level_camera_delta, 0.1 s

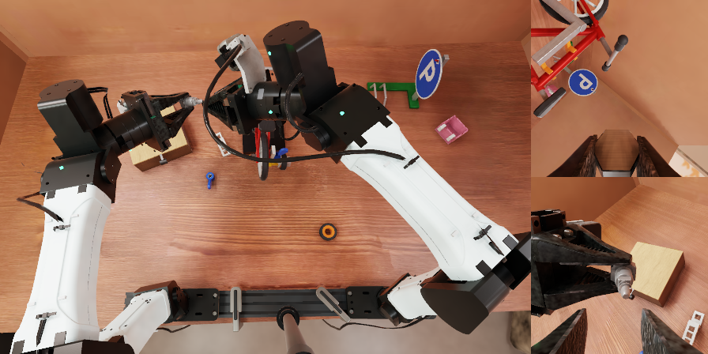R -95 440 283, -85 44 29, 48 43 77, 35. L -160 478 306, 68 31 66, -21 -79 58, 26. Camera 786, -2 95 32, 100 2 0

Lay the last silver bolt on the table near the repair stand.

R500500500500500500499 L502492494501501499490
